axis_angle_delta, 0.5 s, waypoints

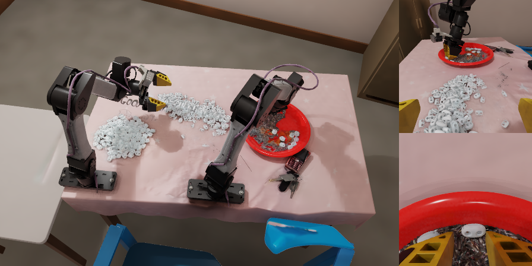R 368 -399 23, 37 21 -91, 44 -90 -3, 30. L 307 -14 149, -7 -99 -10, -100 7 2, 94. Camera -462 -222 1162, 52 6 -85, 10 -99 0

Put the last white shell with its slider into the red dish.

right position: -3.9 -2.3 8.9; rotation: -0.45 -0.87 -0.20 1.1; gripper: 3.3
left position: 0.0 0.0 0.0; gripper: 9.4
